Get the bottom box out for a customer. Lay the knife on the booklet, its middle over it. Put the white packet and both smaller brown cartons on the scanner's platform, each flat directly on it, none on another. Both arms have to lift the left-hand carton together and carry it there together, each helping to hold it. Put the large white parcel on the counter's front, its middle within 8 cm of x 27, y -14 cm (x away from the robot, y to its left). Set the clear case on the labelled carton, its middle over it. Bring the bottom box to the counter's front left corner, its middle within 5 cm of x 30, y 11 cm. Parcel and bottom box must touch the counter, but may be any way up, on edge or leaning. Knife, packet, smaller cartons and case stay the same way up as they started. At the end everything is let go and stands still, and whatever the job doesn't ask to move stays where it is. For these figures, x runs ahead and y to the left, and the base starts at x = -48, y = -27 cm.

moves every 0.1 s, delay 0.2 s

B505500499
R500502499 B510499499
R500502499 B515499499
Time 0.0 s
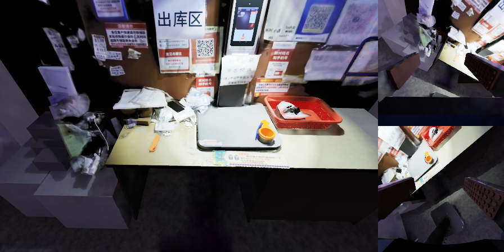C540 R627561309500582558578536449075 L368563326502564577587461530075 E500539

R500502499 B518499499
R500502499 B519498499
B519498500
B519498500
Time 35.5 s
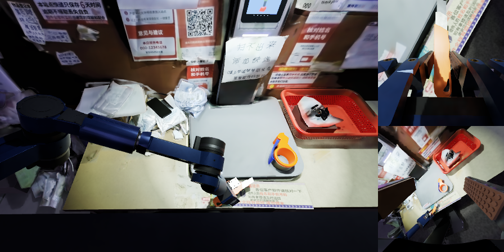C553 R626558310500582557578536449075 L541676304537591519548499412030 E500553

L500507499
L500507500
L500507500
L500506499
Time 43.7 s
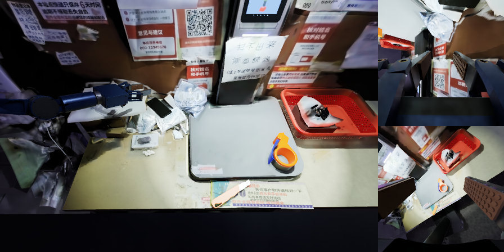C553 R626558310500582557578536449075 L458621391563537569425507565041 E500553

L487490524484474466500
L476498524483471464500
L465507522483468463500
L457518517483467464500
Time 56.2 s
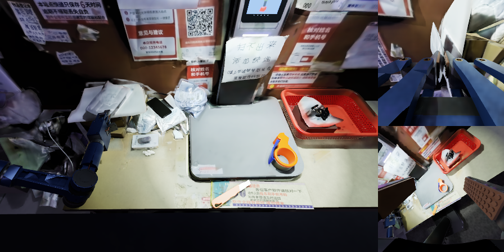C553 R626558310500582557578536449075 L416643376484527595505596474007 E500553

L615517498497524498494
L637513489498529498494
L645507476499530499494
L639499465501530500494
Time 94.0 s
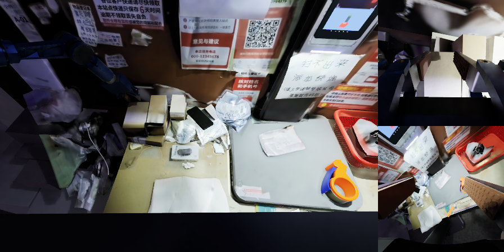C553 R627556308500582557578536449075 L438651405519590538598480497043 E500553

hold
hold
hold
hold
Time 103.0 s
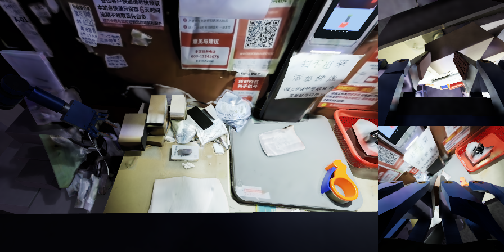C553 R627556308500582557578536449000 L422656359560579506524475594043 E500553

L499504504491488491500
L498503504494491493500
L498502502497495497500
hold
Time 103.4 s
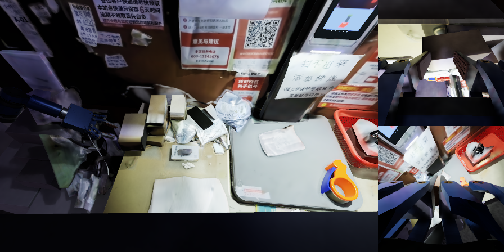C553 R627556308500582557578536449000 L422658361570571507502488599043 E500553

hold
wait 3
R498498503500500498500
R491494510501500492500
R482493518501498485500
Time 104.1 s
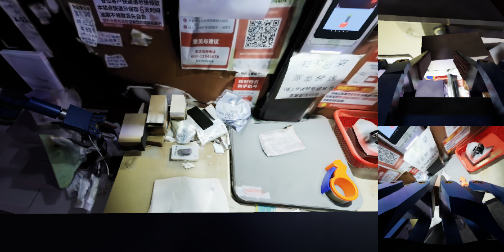C553 R627556308500582557578536448000 L421658361571569508499489599043 E500553

R474499523500494480500
R469510524498491478500
R470518519497490481500
R480516510497492488500
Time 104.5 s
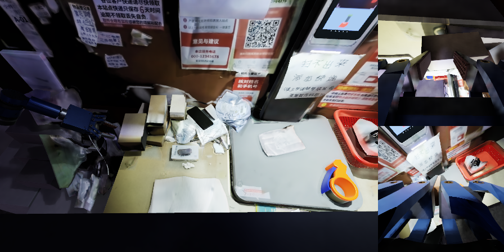C553 R617555317514579559587519454000 L421658361572569508499489599043 E500553

R493507503498497495500
hold
hold
hold
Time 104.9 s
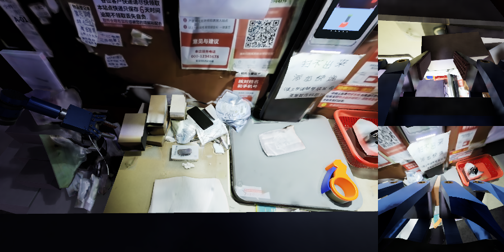C553 R609559321521578559592504462000 L421658361572569508499489599043 E500553

hold
R498499501500500501500
R491498505499500503500
R483498509497500505500
R475499513496501508500
R465500519495502510500
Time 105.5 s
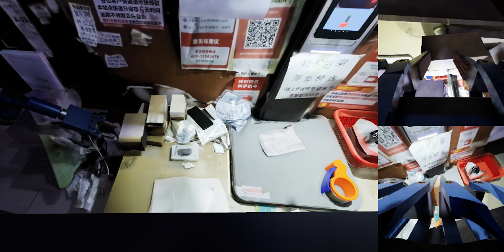C553 R607559322519580558592506462000 L421658361572569508499490599043 E500553

R456502524493503511500
R447506528492504513500
R438512533490504515500
R431520537489505516500
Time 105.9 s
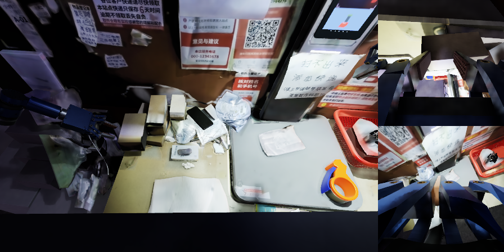C553 R592559330508585552590517459000 L421658361571569508499490599043 E500553

R425529540488508517500
R419539541487509518500
R415550540486509518500
R415560537485511518500
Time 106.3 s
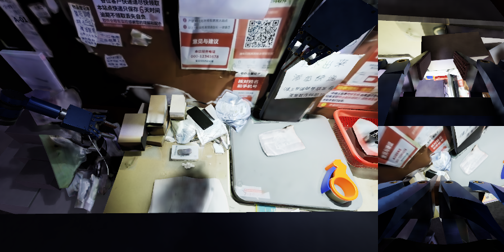C553 R556568349485592536576534445000 L421658361571569508499490599043 E500553

R415570532485512518500
R417577526485513517500
R422582518484513516500
R427584509484513516500
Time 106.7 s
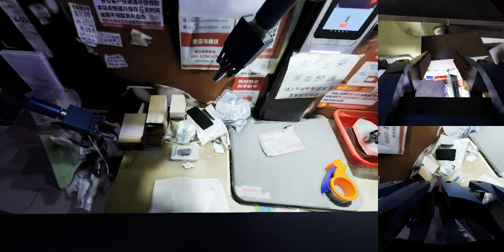C553 R518593365462590522552540425000 L421658361571569508499490599043 E500553

R433583501485514515500
R442578493486513514500
R449572487487512513500
R457564484489512510500
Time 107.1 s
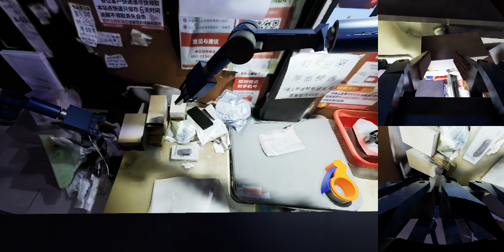C553 R487627370444582512525531408000 L421658361571569508499490599043 E500553

R465554483490510508500
R473542484492507507500
R481529486494505505500
R490517491497503503500
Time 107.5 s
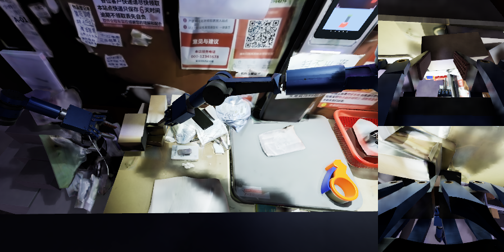C553 R469651365434574510505518402000 L421658361571569508499490599043 E500553

R497507496
R500502499
hold
hold
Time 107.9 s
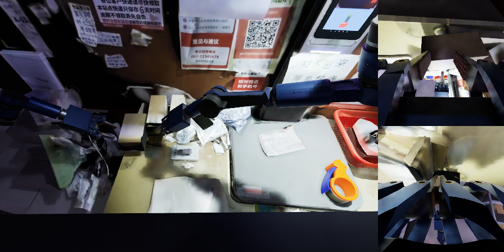C553 R465658362431572510500515401000 L421658361571569508499490599043 E500553

hold
R496503501 L502504500500500500517
R492506502 L503508499500500500517
R494504500 L502506499500500500512
R495502499 L501504499
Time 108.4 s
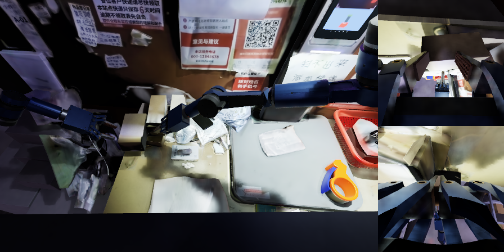C553 R464658363431572511500515401000 L422659360572569508499490599052 E500553

R495503501 L502505500
R494505501 L502507500
R494505502 L501507500
R494505502 L501506500
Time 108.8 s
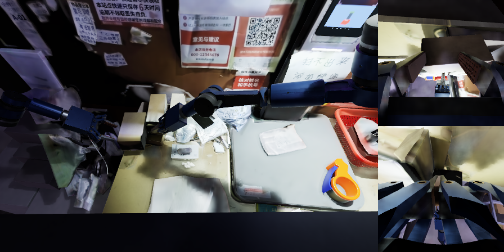C553 R462656360431572511500515401000 L423658357572569508499490599059 E500553

R494504502 L501506500
R495504501 L501506501
R495504501 L501505501
R495504501 L501504500
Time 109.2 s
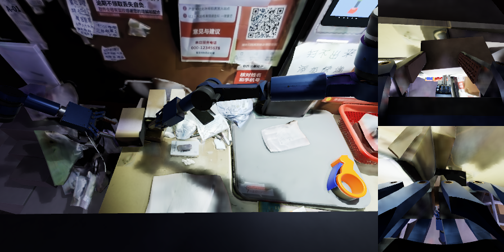C553 R462656365431572510501515401000 L425658361571569509497490599059 E500553

R496504501 L501505500
R497503501 L501504501
R497502501 L501503500
R498501501 L500502500
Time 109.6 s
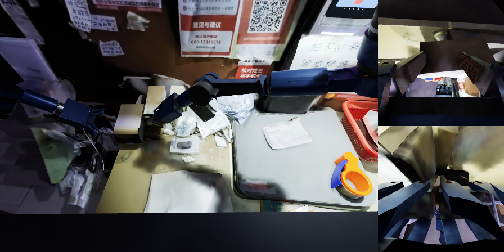C553 R458649366431572511500515401000 L424652361571569509497490599059 E500553

R498502500 L500502500
R497502500 L500502500
R497502501 L500503500
R498501500 L500502501
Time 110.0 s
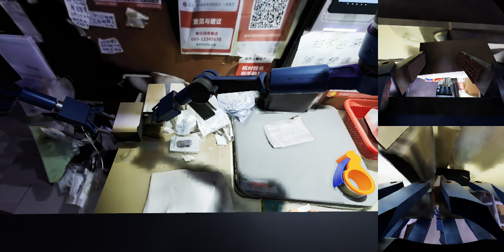C553 R453646366431572511500515401000 L419649362571569509498490599059 E500553

R498501500 L500501500
R498501500 L501501500
R498501500
R498501500
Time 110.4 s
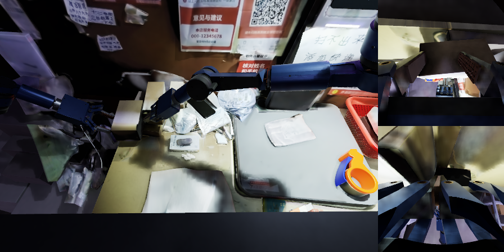C552 R460642370431571511499515401000 L428644365571569508498490599059 E500553

R497501500
R497500500
R497501500 L501500500
R497501500
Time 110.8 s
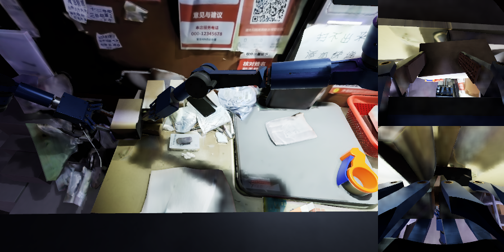C552 R459639370431571511499515401000 L428643365571569508498490599059 E500553

R497501500
L500498500
L501497500
L501497500
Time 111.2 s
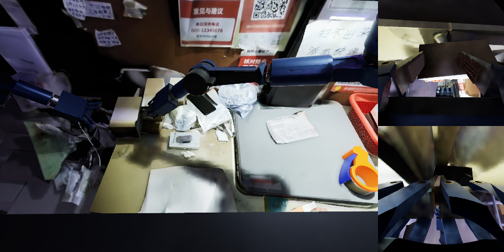C553 R457637368431571511499515401000 L427641364571569509498490599059 E500553

L500498500
hold
hold
hold
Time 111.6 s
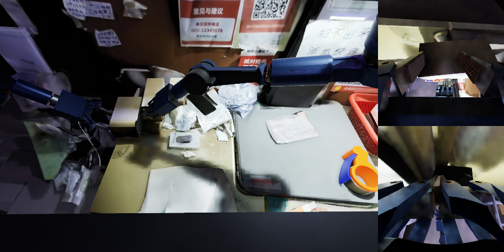C553 R457637368431571511499515401000 L427640364571569508498490599059 E500553

hold
L503500500
L506500500
R499500501 L507500500
L507501500
R499495501 L504495500
R500488500 L502488499
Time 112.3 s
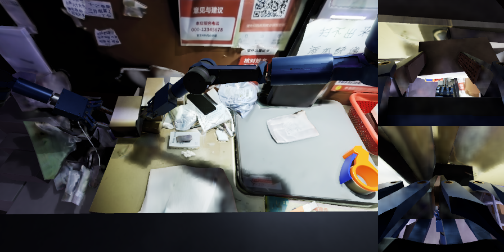C553 R457636368431572511499515401000 L429639364571570509498490599059 E500553

R500486500 L500486501
R499488500 L500488501
R499487500 L500488500
R500486500 L500487500
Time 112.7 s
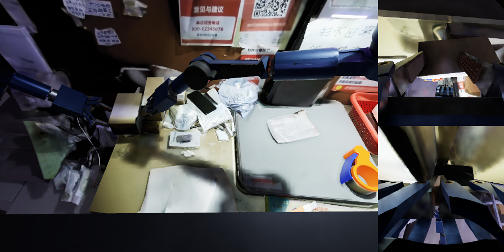C553 R457632368431572511499515401000 L429634364571570509498490599060 E500553

R500485501 L501486501
R500487501 L501488500
R500493500 L500494500
R499498500
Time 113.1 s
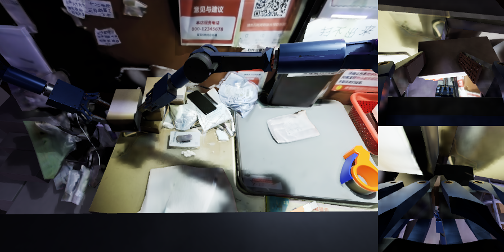C553 R457626369431572511500515401000 L429629364571570509498490599060 E500553

hold
hold
hold
R500499494 L501500494
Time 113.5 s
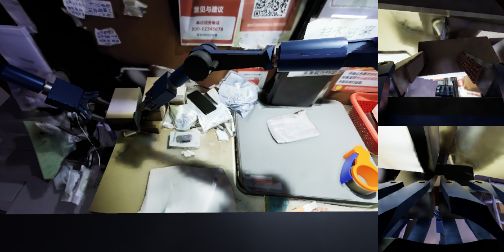C553 R457625369431572511499515401000 L429628364571570509498490599060 E500553

R500499488 L500501488
R500500486 L500501486
R500500486 L500500486
R500500486 L500500486
R500500486 L500500486
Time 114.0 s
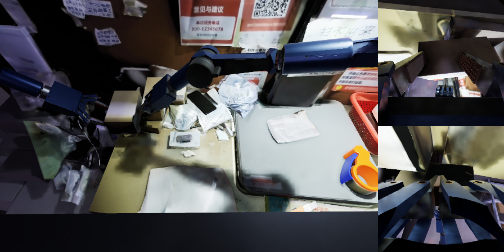C553 R457625364431572511499515401000 L429628359571570509498490599060 E500553

R500500491 L500500491
R500500492 L500500492
R500500488 L500500488
R500500486 L500500486
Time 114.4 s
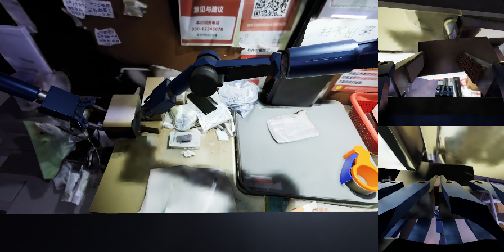C553 R457625359431572511499515401000 L429628354571570509498490599060 E500553

R500500486 L500500486
R500500487 L500500486
R500500486 L500500486
R500500491 L500501491
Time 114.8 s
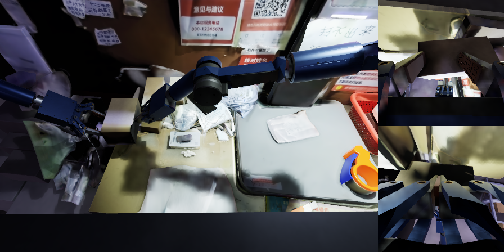C553 R457625353431572511499515401000 L429628348571570509498489599060 E500553

R501500492 L502501491
R503500488 L504500488
R504500487 L504500487
R504500487 L504500486
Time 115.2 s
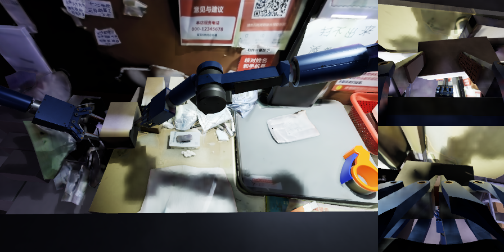C553 R458625348431572511499515401000 L430628344571570509498489599060 E500553

R504500488 L504500487
R507500491 L508500491
R511500493 L511500493
R513500494 L512500493
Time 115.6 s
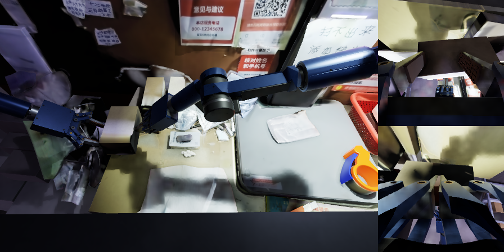C553 R460625343431572511499515401000 L432628338571570509498489599060 E500553

R512500495 L513500493
R511500495 L512500493
R512500496 L513500495
R514500498 L514500497
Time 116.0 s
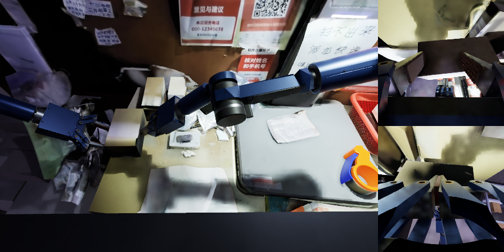C553 R465625340431572511499515401000 L437628336571570509498489599060 E500553

R514500499 L514500497
R513500498 L514500497
R514500498 L514500497500501499500
R514500498 L515500497
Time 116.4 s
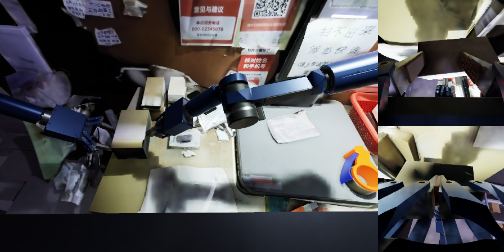C553 R470625339431572511499515401000 L442628334571570509498490599060 E500553

R513500499 L515500497
R510500500 L511499498
R510500499 L511500498
R513500498500501500500 L513500497
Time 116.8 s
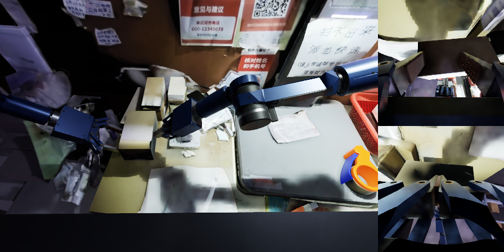C553 R476625338431572511499515401000 L448628333571569508498490599060 E500553

R514500498 L514500496
R513500498 L514500497
R514500498 L514500497
R514501498 L514500497500501500500
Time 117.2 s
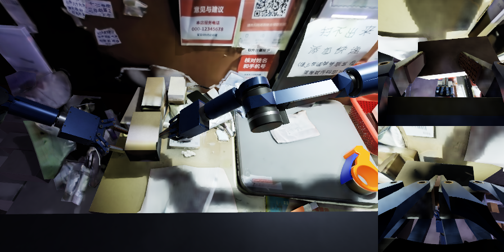C553 R481625337431572512499514401000 L453628332572569508498490599060 E500553

R513501499 L515500497
R510500499 L511499498
R511500499 L511499498
R513500498 L513500497
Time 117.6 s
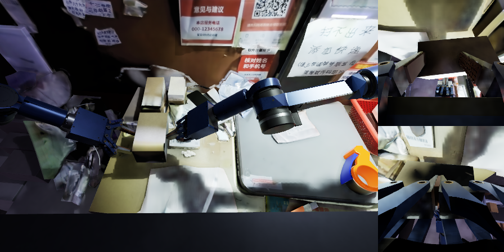C553 R487625336432572512498514401000 L459628331571570508499490600060 E500553

R514500498 L514500497
R513500498 L514500497
R513500498 L515500497500501500500
R514500499 L515500497
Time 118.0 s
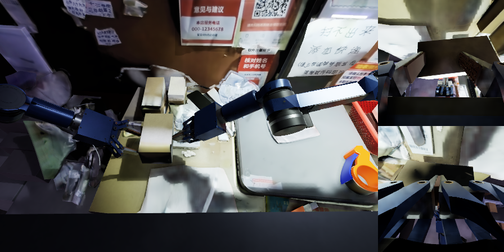C553 R492625335431572512498514401000 L464628330571570508499490600060 E500553

R514500499 L514500497
R510500499500501500500 L511500498
R510500499 L511500498
R513501498 L513500497
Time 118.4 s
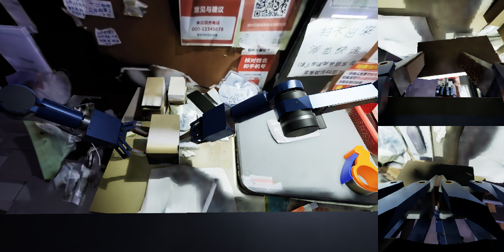C553 R498625334432572512498514401000 L470628329571570507499491600060 E500553

R514501498 L514499497
R514500498 L514499497
R514500498 L514500497
R513500498 L515500497500502500500
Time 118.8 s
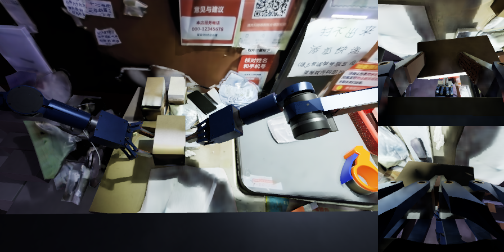C553 R503625333431572512498514401000 L475628328571570507499491600060 E500553

R514500499 L515500498
R511500499 L511500498
R510501499 L511500497
R512501499 L513500498
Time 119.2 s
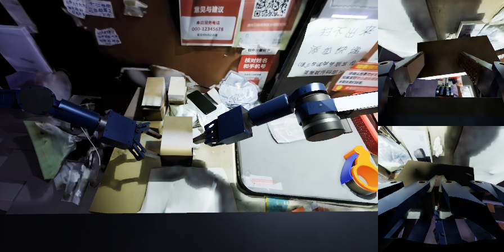C553 R509625332432572512498514401000 L481628328571570506501491600060 E500553

R514500499 L514499497
R514500498500501500500 L514500497
R514500498 L514500497
R514500499 L515500497
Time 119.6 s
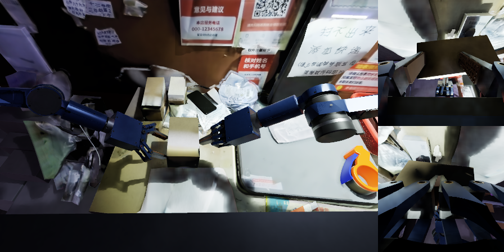C553 R514625331432572512498514401000 L486628327571570506501491600060 E500553

R514501499 L515500498
R510501499 L511500498
R510500499 L511499497
R513500498 L513500497
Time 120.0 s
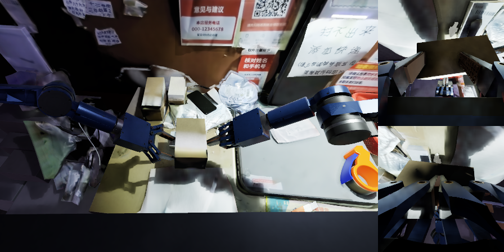C553 R520625330432572513497515401000 L492628326571570506501491600060 E500553

R514500498 L514500497
R514500499 L514499497
R514500499 L514500497
R514500498500501500500 L514500497
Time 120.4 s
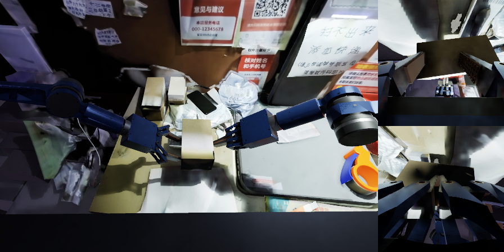C553 R526625329432572512497515401000 L497628325571570506501491600060 E500553

R513500498 L514500497
R510501499 L511500498
R511501499 L511500498501501500500
R513500498 L513500497
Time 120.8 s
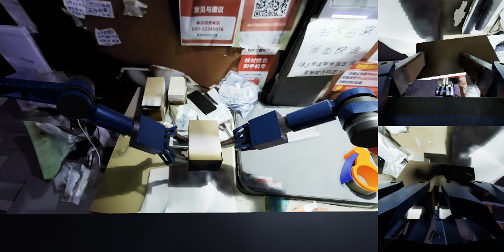C553 R531625328432572513497515401000 L503628324571570506501491600060 E500553

R513500498 L514500497
R514500499 L514500497
R514500498 L514500497
R514500498500501500500 L514499497
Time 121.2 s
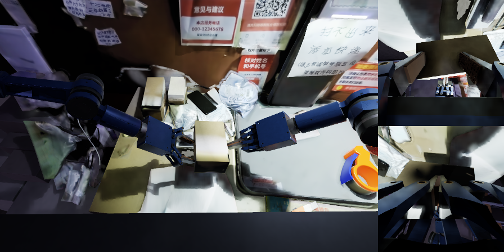C553 R536625327432572513497515401000 L508628323571570506501491600060 E500553

R514500499 L514500497
R510500499 L511500498
R510500499 L511500498500501500500
R513501498 L513500498
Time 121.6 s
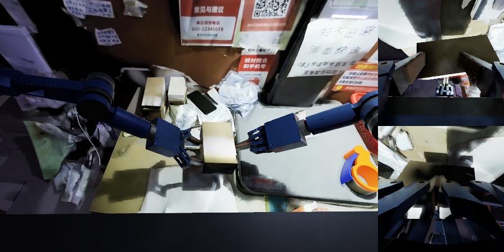C553 R542625326432572513497515401000 L514628322572570506501491600060 E500553

R514500499499501500500 L514500497
R514500498 L514500497
R513500498 L514500497
R513500498 L514500497
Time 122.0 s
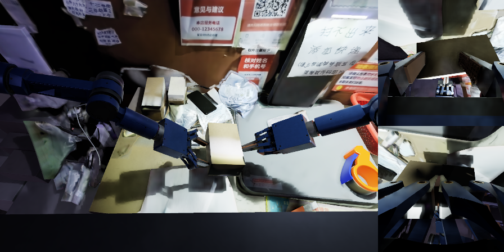C553 R548625324432572513496514401000 L519628320571570505502491600060 E500553

R514500498 L514500497
R510500499 L510500497
R510500499 L510500497500502500500
R513500498 L513500498
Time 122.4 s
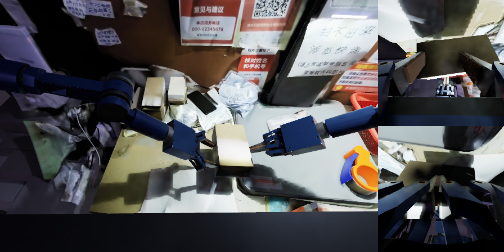C553 R553625323432572513496514401000 L525628319572570505502491600060 E500553

R514500499500501500500 L514500497
R514500499 L514500497
R514500498 L514500497
R514500498 L514500497
